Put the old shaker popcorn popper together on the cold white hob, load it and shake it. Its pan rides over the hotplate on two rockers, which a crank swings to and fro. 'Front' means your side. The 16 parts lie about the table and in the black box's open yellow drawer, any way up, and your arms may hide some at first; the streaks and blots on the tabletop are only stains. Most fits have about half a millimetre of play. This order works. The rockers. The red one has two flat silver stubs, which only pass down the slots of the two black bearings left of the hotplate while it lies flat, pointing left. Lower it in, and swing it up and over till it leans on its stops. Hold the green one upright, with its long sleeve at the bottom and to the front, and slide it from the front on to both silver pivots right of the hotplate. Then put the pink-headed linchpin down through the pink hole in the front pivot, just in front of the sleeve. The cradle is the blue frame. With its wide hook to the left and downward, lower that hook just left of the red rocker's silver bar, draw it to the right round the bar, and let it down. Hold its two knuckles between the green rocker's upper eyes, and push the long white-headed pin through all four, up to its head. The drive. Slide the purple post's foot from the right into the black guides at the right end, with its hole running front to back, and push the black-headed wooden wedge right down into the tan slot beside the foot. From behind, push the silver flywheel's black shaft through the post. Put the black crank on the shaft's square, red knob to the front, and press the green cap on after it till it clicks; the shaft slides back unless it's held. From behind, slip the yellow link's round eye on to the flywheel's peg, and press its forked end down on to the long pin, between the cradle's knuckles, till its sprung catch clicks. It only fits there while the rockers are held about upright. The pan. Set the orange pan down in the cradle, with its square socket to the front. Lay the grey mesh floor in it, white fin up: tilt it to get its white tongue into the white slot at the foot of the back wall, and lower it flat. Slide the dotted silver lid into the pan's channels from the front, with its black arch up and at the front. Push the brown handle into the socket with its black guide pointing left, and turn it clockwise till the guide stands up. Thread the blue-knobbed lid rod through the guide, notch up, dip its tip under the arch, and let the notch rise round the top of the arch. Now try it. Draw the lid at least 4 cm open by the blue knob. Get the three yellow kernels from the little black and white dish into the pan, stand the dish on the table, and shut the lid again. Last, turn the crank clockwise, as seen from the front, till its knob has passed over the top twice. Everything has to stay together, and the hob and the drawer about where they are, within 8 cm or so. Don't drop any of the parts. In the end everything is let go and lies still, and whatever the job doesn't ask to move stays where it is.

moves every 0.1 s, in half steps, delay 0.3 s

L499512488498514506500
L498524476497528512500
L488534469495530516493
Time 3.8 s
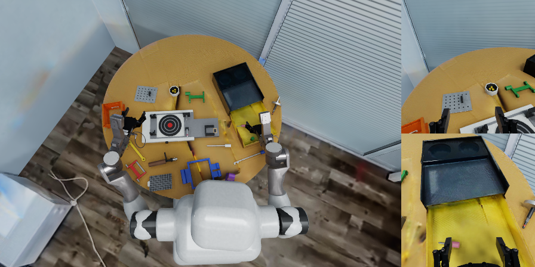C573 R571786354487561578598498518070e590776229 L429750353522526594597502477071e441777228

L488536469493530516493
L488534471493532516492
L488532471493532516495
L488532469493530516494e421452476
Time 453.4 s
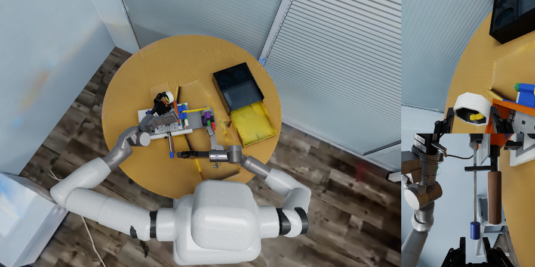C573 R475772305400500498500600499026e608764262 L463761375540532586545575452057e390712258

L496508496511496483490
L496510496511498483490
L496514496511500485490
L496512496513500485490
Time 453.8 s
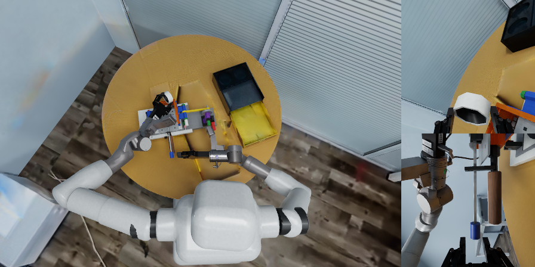C573 R475772305400500498500600499026e608764262 L462760374539519590556573461057e390715258

L494512496513500485490
L496514496511500485490
L496512496511500485490
L496512496513500483490
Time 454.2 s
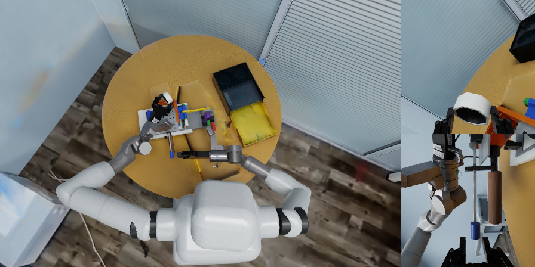C573 R475772305400500498500600499026e608764262 L461760374540505591564570468057e391718259

L496512496513500483490
L498514498507500492490
L500510500
L500506500
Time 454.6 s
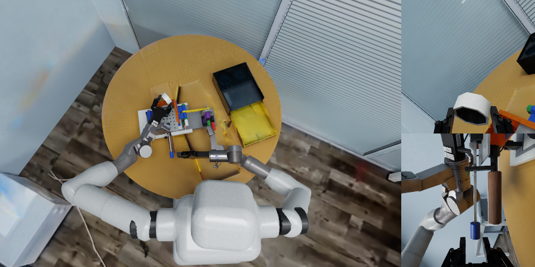C573 R475772305400500498500600499026e608764262 L460761373540490591572564475057e393722261

hold
hold
L504498502489500509490
L506494504480500521490
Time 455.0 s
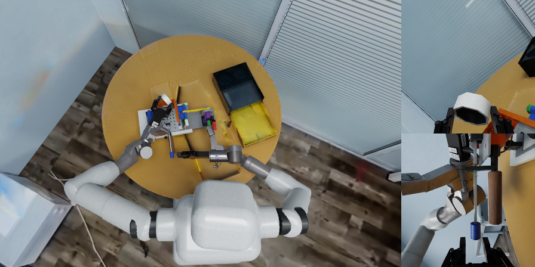C573 R475772305400500498500600499026e608764262 L460762373539488591574563476057e393723262

L506480504480500525490
L508476505480500525490
L510476507480502525490
L510474507480504525490
L508476507482508525490
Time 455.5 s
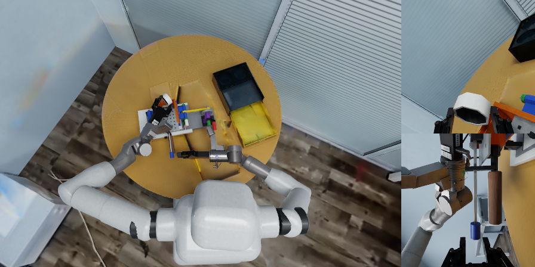C573 R475772305400500498500600499026e608764262 L461764373540508592563570467057e391718259

L508476505484510525490
L506480506484510525490
L508480507484510525490
L508482507484512527490
